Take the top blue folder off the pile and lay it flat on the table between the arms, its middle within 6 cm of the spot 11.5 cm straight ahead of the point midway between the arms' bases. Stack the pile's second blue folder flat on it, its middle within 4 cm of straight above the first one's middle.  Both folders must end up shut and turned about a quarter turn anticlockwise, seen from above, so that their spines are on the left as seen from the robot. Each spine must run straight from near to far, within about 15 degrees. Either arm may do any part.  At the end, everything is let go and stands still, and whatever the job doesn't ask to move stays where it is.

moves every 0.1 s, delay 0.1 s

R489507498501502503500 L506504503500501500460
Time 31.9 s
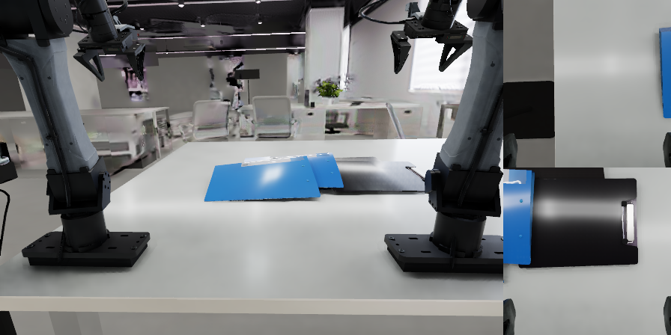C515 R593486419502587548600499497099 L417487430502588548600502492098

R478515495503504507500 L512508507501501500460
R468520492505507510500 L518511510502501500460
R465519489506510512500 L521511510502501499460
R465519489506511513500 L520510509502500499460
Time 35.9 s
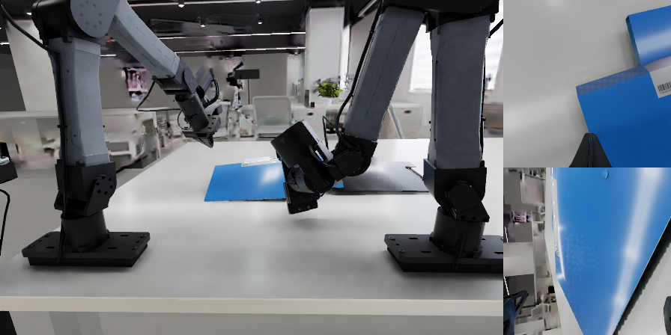C515 R517548409486532594518594471099 L466537460520579558595500467000

R501496501502503501500 L507502499500504500500
R501496501502502501500 L507502499500503500500
R500496501 L507501499500503500500
R500497500 L507502499500503500500
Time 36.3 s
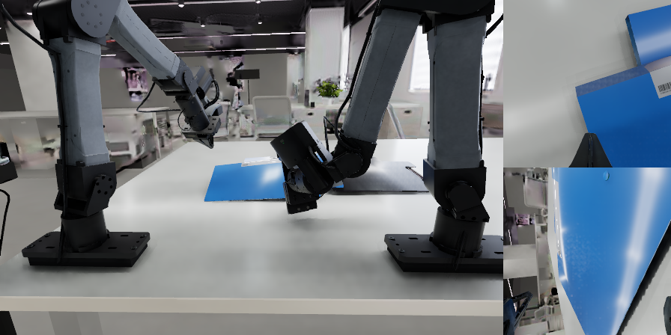C515 R518548409487531594517594472099 L466537460520578559594501467000

R499497500 L506501499500503500500
R499498501 L505501500
L503499501
L502499501
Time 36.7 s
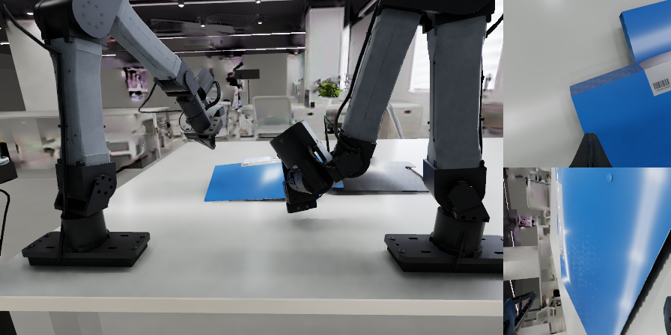C515 R518547409488529595516595473099 L467538460521579558594501465000

L501498501
L501498501
L500498501
L500498501
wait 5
L504506506
L508514511
L509529512
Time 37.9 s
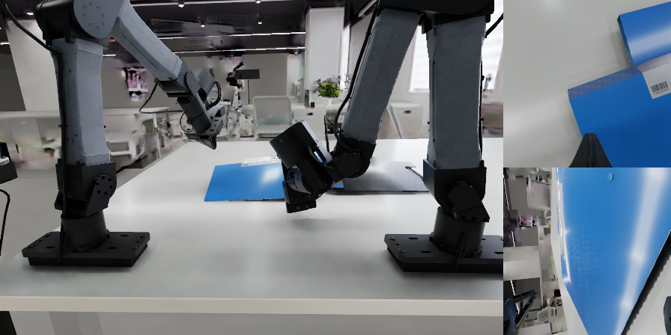C515 R517547409488529595516595473099 L468539461522578558593500464000

L507534510
L503529505
L499530498
L497531495497499501500
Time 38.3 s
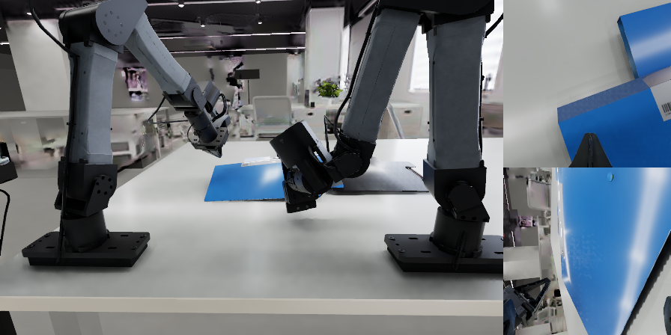C515 R517547409488529595516595473099 L471546466523577560593500464000

L497532493497499502500
L496528492496499502500
L496524492497499502500
L496520494497499501500
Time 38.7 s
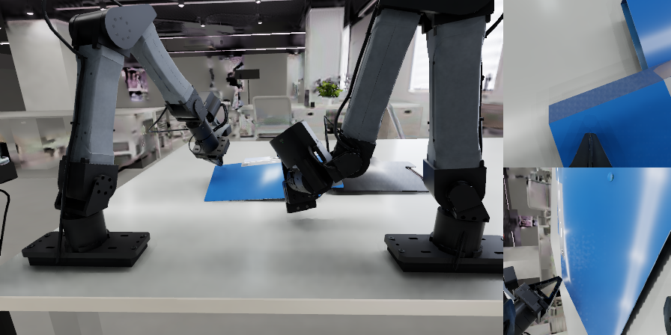C515 R517547409488529595516595473099 L472553466523577560593500463000

L496519493497499501500
L496519493497499501500
L495520493497499502500
L495523492496499502500
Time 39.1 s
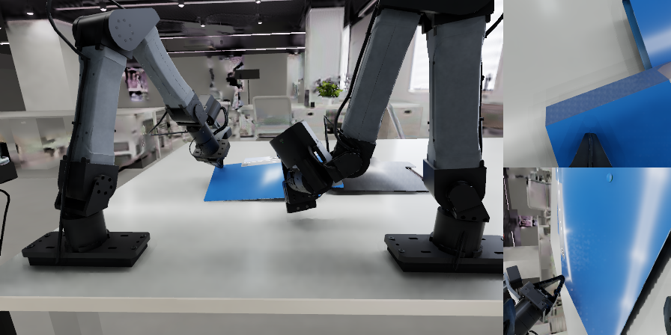C515 R517547409488529595516595473099 L472555466524576561593500463000

L494524490495499502500
L494523489495499503500
L493522488494499503500
L493522488494499503500
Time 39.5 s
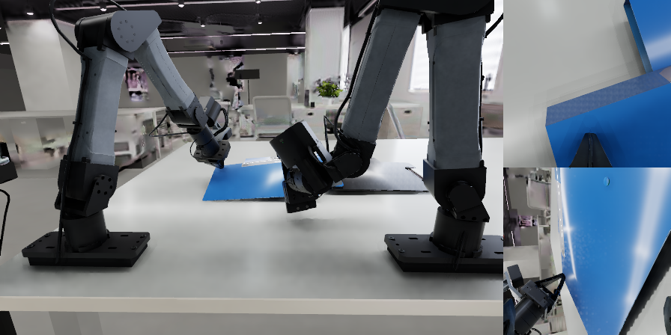C515 R517547409487529595516595473099 L472556467524575562593500463000

L493522488494499503500
L493521488494499503500
L493521488494499503500
L494520488494499503500
L495517490495499502500
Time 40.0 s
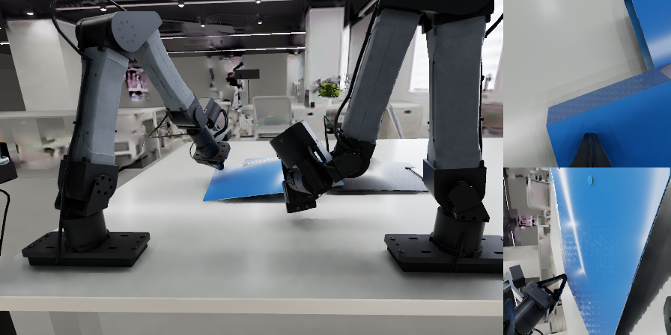C515 R517547409487529595516595473099 L472557466524575561593500463000

L496512493496499501500
L497511493496499501500
L497511493496499501500
L497511493496499501500
L497511493496499501500
L497511493496499501500
L497511493496499501500
L497511493496499501500
L497511493496499501500
L497511493496499501500
L497511493496499501500
R500502511 L497511493496499501500
R500504522500501500500 L497511493496499501500
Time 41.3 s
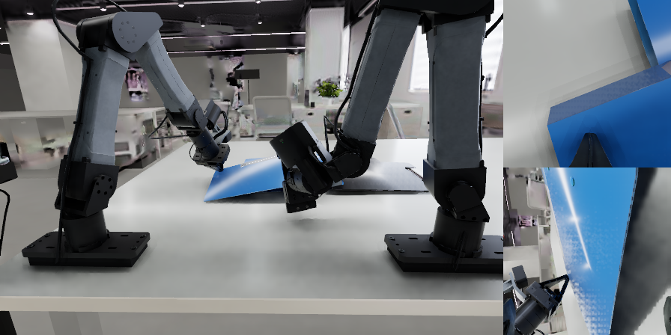C515 R517547409487529595515595473099 L472558466524576561593500463000

R500507531 L497511493496499501500
R498508533499500496500 L497511493496499501500
R496506532498498496500 L497511493496499501500
R495505530498497497500 L497511493496499501500
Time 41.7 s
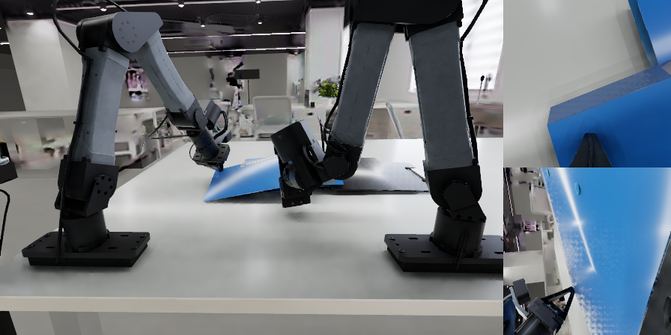C515 R517548419490528595513595473099 L472558466524576561593500463000

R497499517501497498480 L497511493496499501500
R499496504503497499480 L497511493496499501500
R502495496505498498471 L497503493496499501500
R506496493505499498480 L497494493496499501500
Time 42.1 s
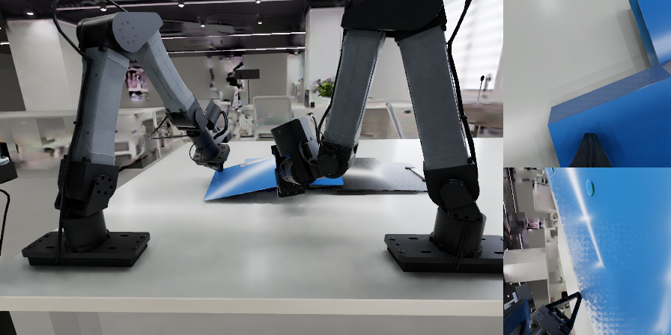C515 R515546425487525596511597476074 L471558466523576561593501464000

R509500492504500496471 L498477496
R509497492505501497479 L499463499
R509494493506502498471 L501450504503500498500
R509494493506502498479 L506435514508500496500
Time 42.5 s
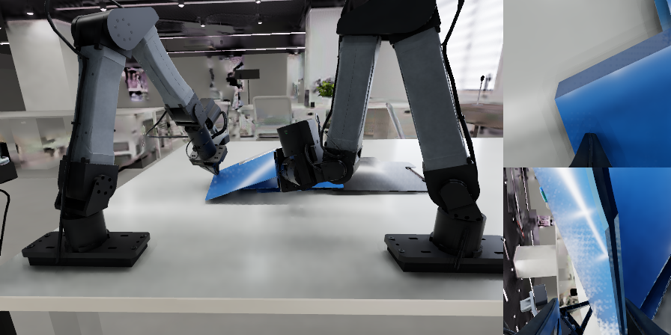C515 R515544424486519597510598483035 L468559460518584551593502464000

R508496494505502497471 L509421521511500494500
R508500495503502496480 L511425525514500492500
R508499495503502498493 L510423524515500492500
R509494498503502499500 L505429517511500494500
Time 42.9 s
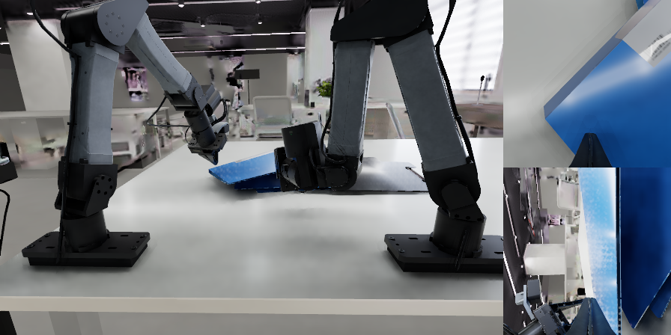C515 R515541423485512598510599489000 L468550460517585550593502464000

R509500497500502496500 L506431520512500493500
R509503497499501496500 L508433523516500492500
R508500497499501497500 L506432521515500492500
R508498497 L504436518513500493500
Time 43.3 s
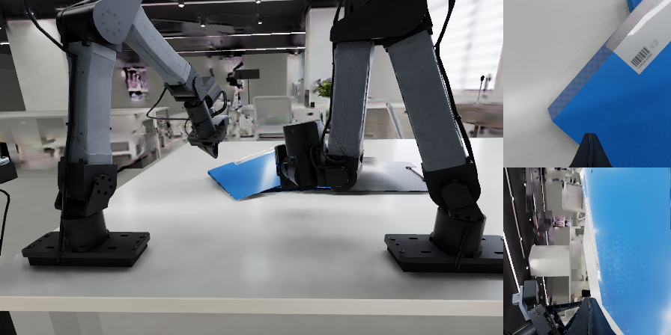C515 R515540423486510598510599491000 L468545460517586549593502464000

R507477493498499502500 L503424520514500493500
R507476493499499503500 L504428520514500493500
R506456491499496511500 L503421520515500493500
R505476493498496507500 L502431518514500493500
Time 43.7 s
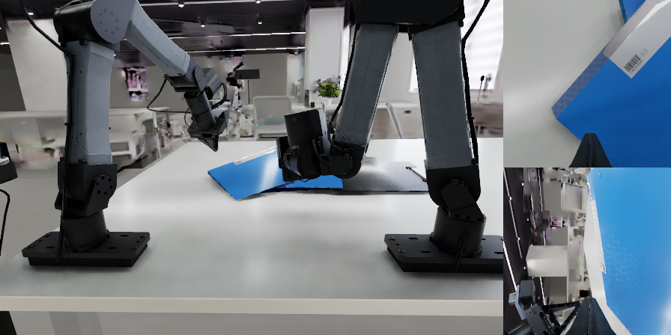C515 R517535422486513598512599489000 L469539460517586548593502464000

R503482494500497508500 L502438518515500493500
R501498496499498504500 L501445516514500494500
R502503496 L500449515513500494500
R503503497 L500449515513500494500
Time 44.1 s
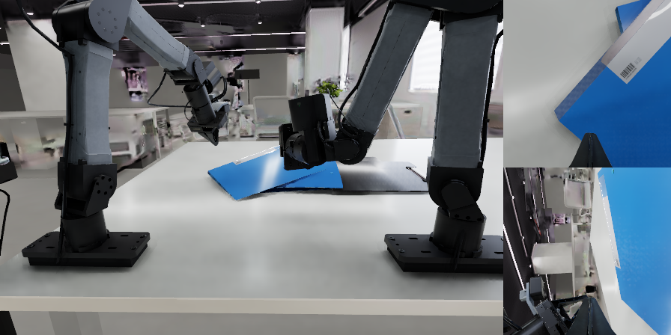C515 R517529421484511598506599489000 L469535461518586548593501464000

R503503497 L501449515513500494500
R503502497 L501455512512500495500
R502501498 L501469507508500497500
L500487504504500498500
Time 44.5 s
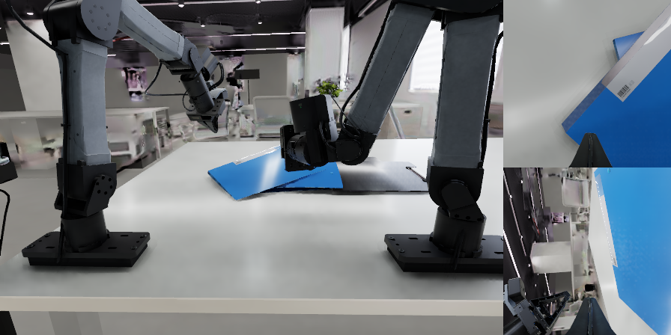C515 R517529421483513598505599488000 L469524464521580556593501464000

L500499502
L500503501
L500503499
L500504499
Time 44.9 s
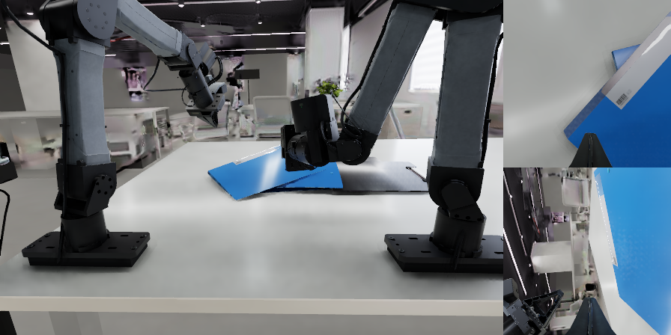C515 R517529421483513598505599488000 L469521465522578559593500464000

L500504499
L500504499
L500504499
L500504498
L500504498
L500504499
R506502502499496498540 L499513496
R511504505498493497540 L499522494
R517508510497487495540 L497534489
R518511513496483494540 L497537488
R509509508497484495540 L497526490
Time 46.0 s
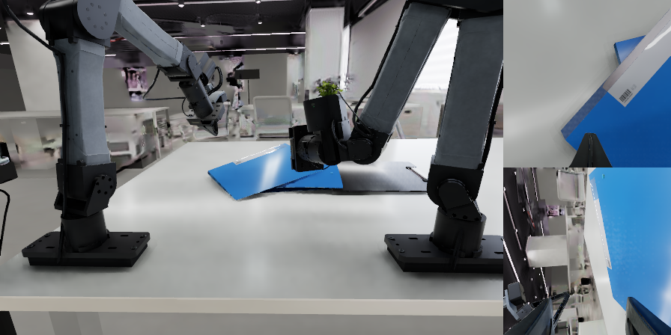C515 R524531423478516596508599485059 L469530464522578559593500464000

R504510507497481495530 L497525491
R506514509496479494515 L499528493
R505511507497483495505 L498525492
R502512507497480496500 L498532492
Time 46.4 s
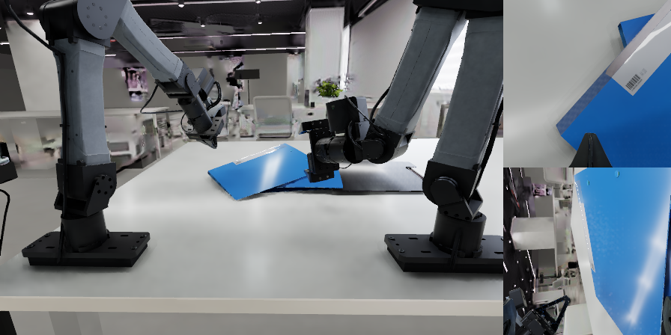C515 R530536427467522592515597481097 L468539462523577559593500464000

R504514508497478495500 L500534496
R504514507497482495500 L500535494497500502500
R498515503497482496500 L499539493495500503500
R496513502498484496500 L500534495496500502500
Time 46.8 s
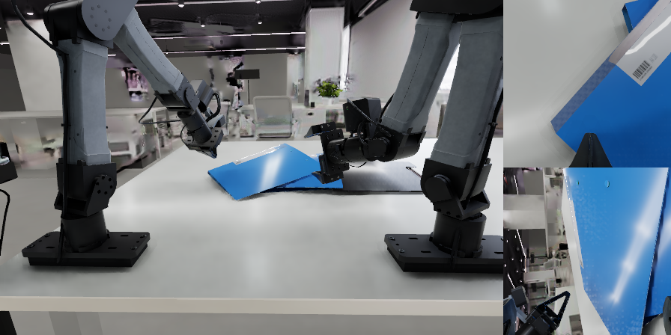C515 R535539430455527585520596480098 L468546461523576561593500464000

R499512505498487497500 L500532496496500502500
R498506506500490498500 L500529495496500502500
R496502506501493499500 L500525495497500502500
R495497506502495499500 L500523495497500502500
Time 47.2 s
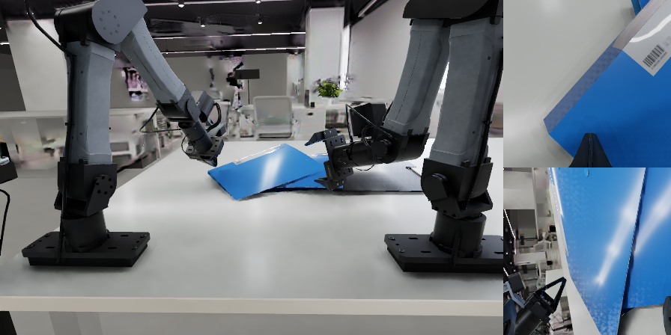C515 R536544430447532579524595478098 L468552461523576560593500464000

R496495507503497499500 L500522495496500502500
R498495509503499500500 L500522495496500502500
R499495509 L500521496497500502500
R500497507 L500521496497500502500
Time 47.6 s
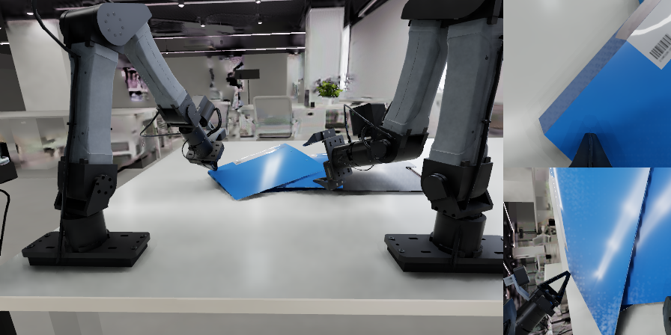C515 R535543430445531577525595480098 L468556461523577560593500464000

R500498504 L500520495497500502500
R500498502 L500517495497500502500
L499516494496500502500
L499516493496500502500
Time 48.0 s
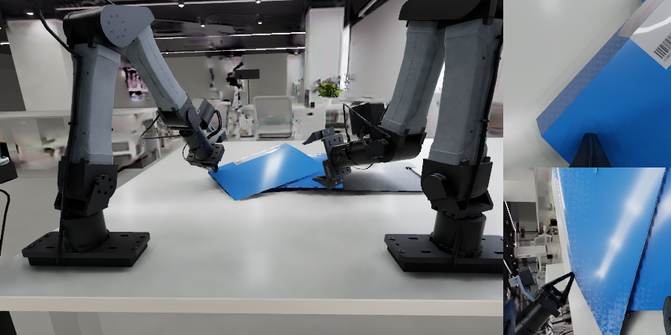C515 R535543432445530578525595481098 L468557462523576561593500464000

L499516494496500502500
L499516494496500502500
L499515493496500502500
L499512494497500502500
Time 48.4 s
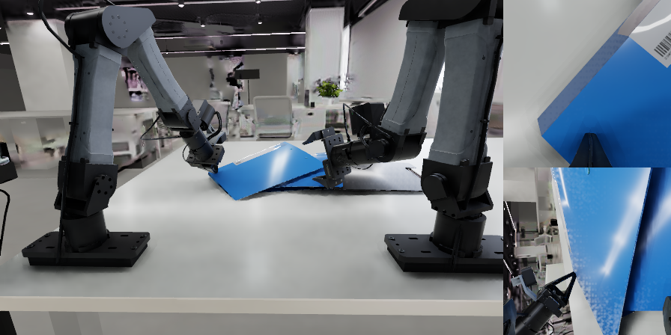C515 R535543432445530578525595481098 L468558461523576560593500464000

L500508495
L500507495
L501507495
L501506495
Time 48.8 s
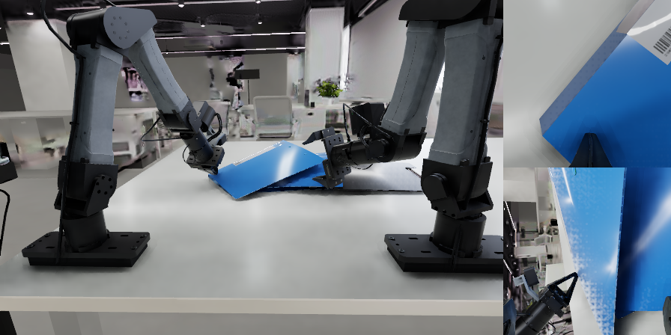C515 R535543432445530578525595481098 L468559461522577560593501464000

L500506496
L500506496
L500506496
L500506496
L500506496
L500506496
L500506496
L500506496
L500506496
L500506496
R492503512 L500506496
R485506521 L500506496
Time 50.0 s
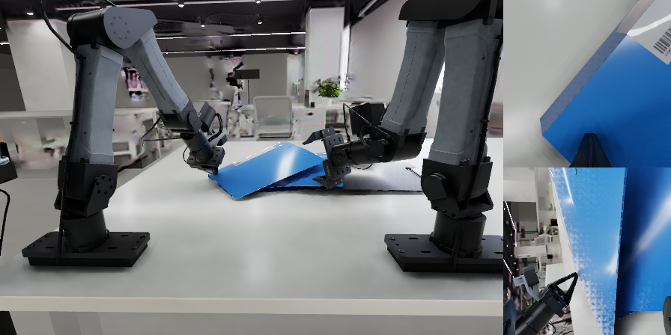C515 R534543432445530578525595482098 L468559461522577560593501465000

R485508519 L500506496
R486509514 L500506496
R486507513 L500506496
R486506513 L500506496
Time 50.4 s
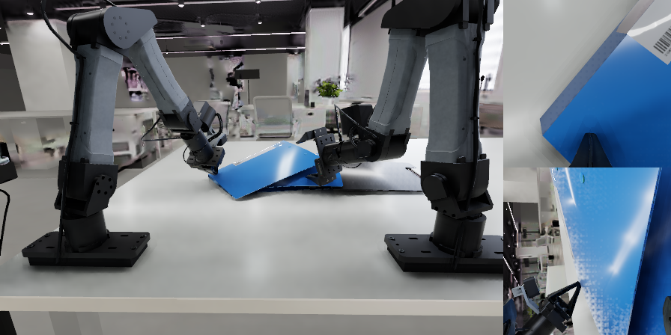C515 R531544439445529578525595482098 L468559461522577560593501465000

R489506509 L500506496
R490507506 L500506496
R491508505 L500506496
R491508504497500499500 L500506496
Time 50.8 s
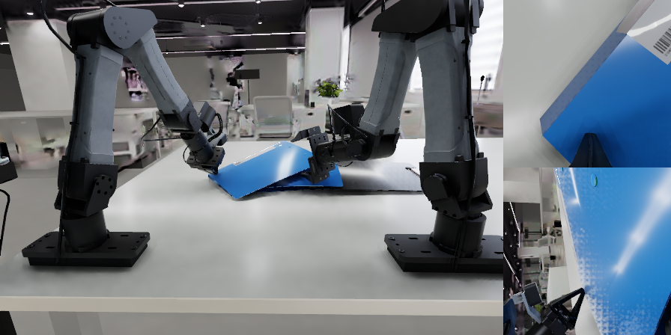C515 R528543444445528579525596483098 L468559461522577560593502465000

R492507504497500499500 L500506496
R492508504497499499500 L500505496
R492508504497500499500 L500506496
R492509501497499499500 L500506496
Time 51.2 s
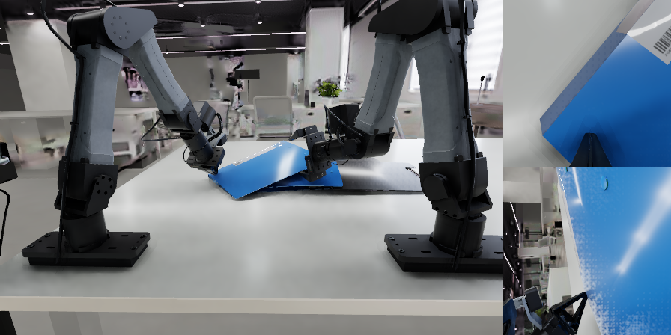C515 R526543447445528579525596484098 L468559461522577560593502465000

R494509498497499499500 L500506496
R495509497497500499500 L500506496
R496509496497500499500 L500506496
R496509496497500499500 L500506496
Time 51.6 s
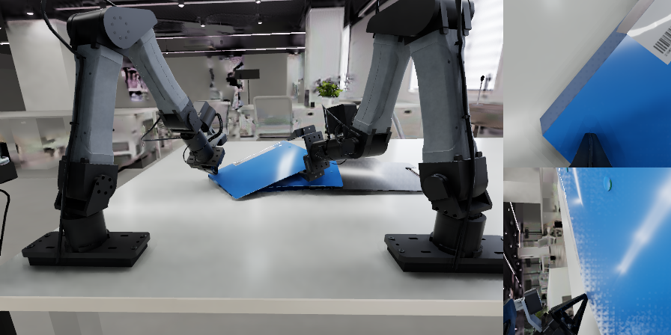C515 R526543447445528579525596484098 L468559461522577560593502465000

R496509497497499499500 L500506496
R497508497 L500506496
R498504499 L500506496
R499502499 L500506496
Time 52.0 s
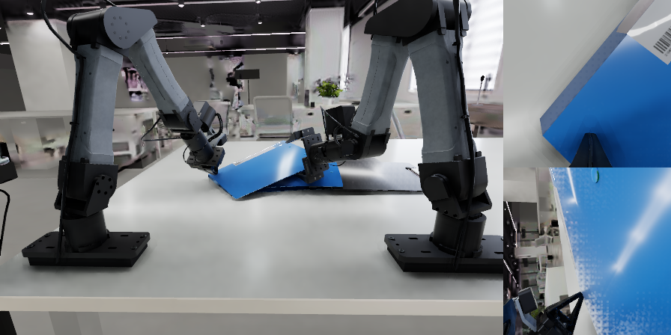C515 R525545447445530578525595482098 L468559461522577560593502465000

R499502499 L500506496
L500506496
L500506496
L500506496
L500506496
R502498498501500501481 L500506496
R504494497503500503481 L500506496
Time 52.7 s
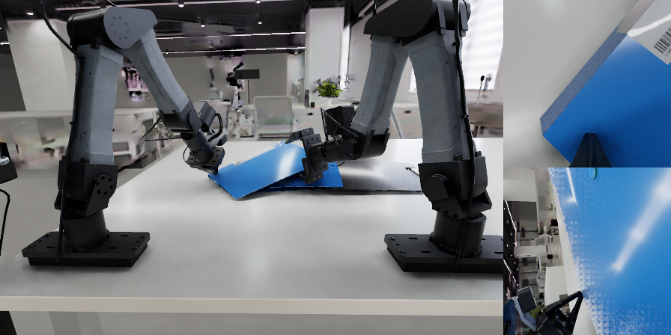C515 R525545447445530578525595482093 L468559461522577560593502465000

R505491496504500504471 L500496496
R506489494505500505479 L500487496
R506486495506500506471 L500471498
R506487495506500506480 L501457500
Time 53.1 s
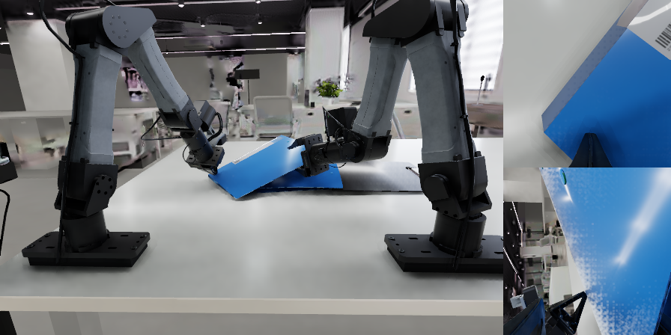C515 R525543446444525579523596485054 L467559459520579558594502465000

R506491496504500504490 L505455509504500497500
R507494496503500503479 L509436521510500494500
R507492496504500504480 L511420526513500493500
R506493496504500504491 L511426525514500492500
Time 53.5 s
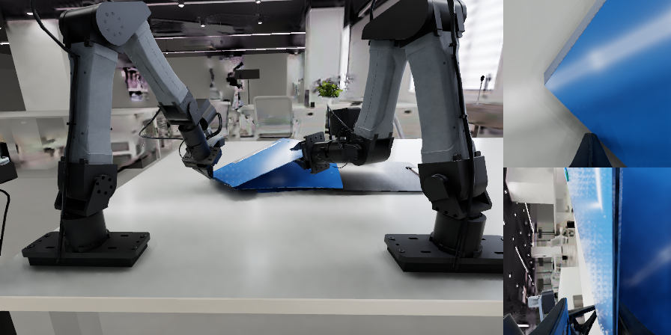C515 R525541446444519580518598490025 L464559454516587547593503464000

R506497496 L511435526516500492500
R507497496502500502479 L508433522514500493500
R507492497504500504479 L506424521512500494500
R507493497503500503496 L507424524514500493500
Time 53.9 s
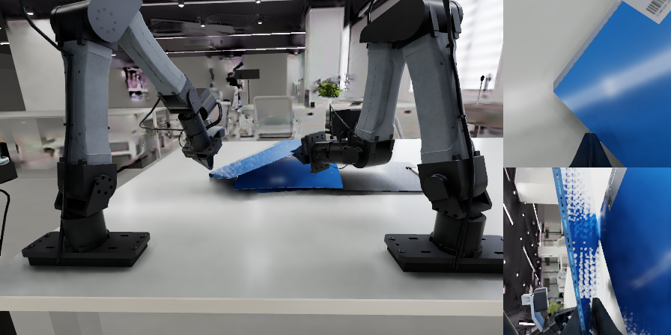C515 R526540445443515581516598492004 L465552454516587547593502464000

R506493498503500502500 L508431526517500492500
R505491498503499502500 L505445520514499493500
R504487498503499502500 L503438518512499494500
R504484498503499502497 L502427519512499494500
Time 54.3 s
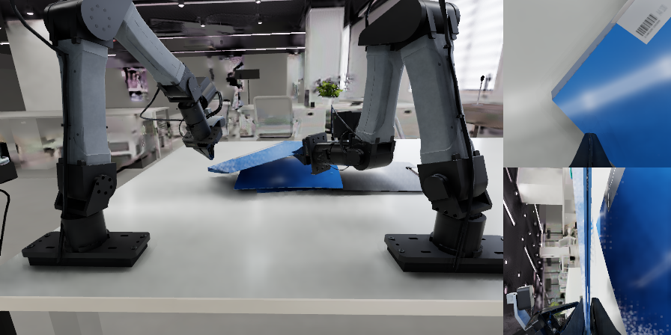C515 R526540445443515581515599493004 L466545455517586548593502464000

R504484498503500502497 L504427522515499493500
R504479499505500503497 L504430522516499492500
R506457496502497506497 L500426518514499493500
R508438493499495508497 L499417518513499493500
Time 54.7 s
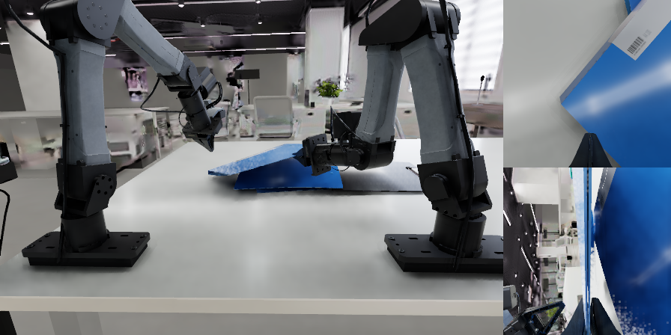C515 R526541444443519580516598489004 L466539456517586548593502464000

R507439494503495509497 L500421520515499493500
R502449499508496509497 L501431520516500493500
R499468501507497506497 L498446515514500494500
R500475502506498505497 L497452513513499494500
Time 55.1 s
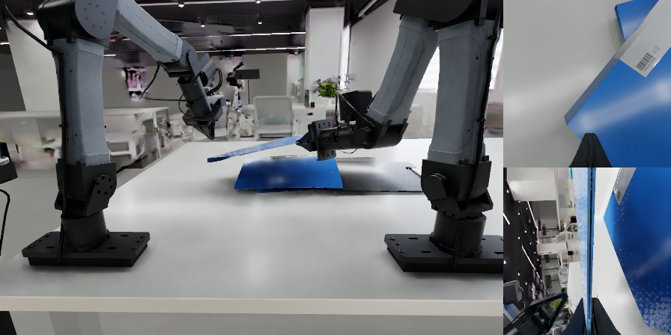C515 R528532442440521578513598484004 L467530458518585549593501463000

R501473503507499505497 L497453513513499494500
R501473503508499504497 L497453513513499495500
R501475503507499504497 L498456512512500495500
R500481502506499503497 L500469508509500497500
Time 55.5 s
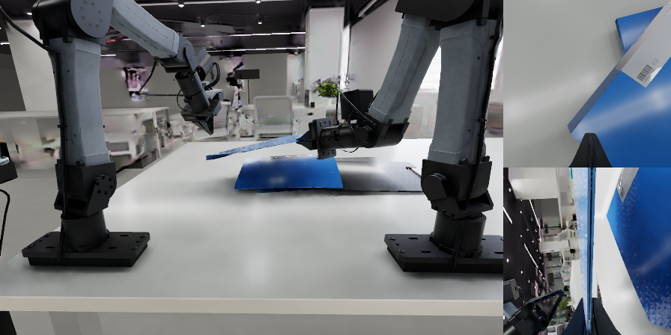C515 R528530442439518577511598486004 L466524459520582553593501464000

R500490502503500501497 L500486504504500498500
R500497500
L500502501
L500503501
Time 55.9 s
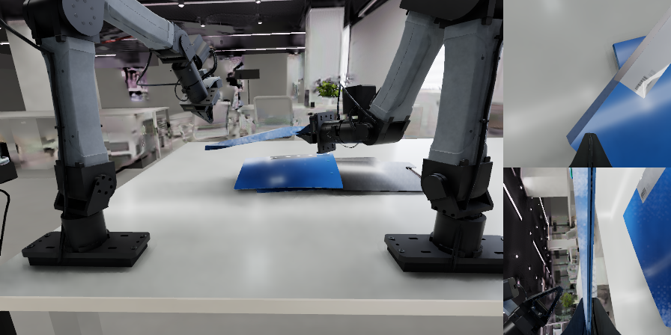C515 R528526443438513578509599490004 L466518461522578558593500464000

R500502501 L500503501
R500502501 L500503501
L500503500
L500503500
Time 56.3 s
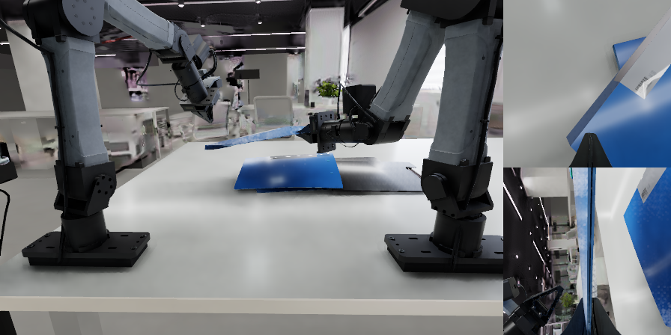C515 R528526443438513578509599490004 L466518461522578558593500464000

L500503500
L500503500
L500503500
R497502493499495500497 L500503500
R496503486499490499497 L500503500
R493503473498482499497 L500503500
R491503462498476499497 L500503500
R489506450498472498497 L500502500
